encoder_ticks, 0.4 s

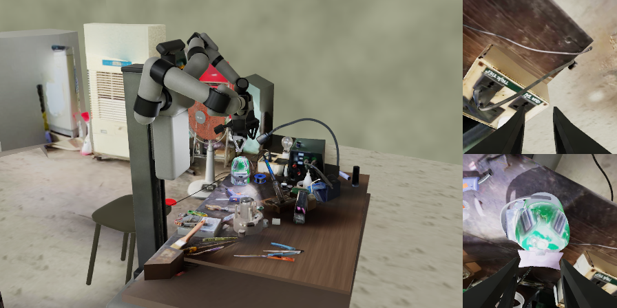R joints -71 0 -85 -103 -28 -16 -77, 216 190 164, 1 1 -100, -42 91 1, 39. L joints -56 114 -82 -128 -52 -25 -35, 210 398 153, 13 11 -99, -64 77 0, 26. Camera 830 -1591 823, -32 88 -34, 94 34 0
1235,2043,1076,872,1733,1863,1170,39,1410,3351,1116,597,1456,1767,1649,26

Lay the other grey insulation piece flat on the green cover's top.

1256,2023,1041,902,1707,1865,1197,35,1410,3351,1116,597,1456,1767,1649,25
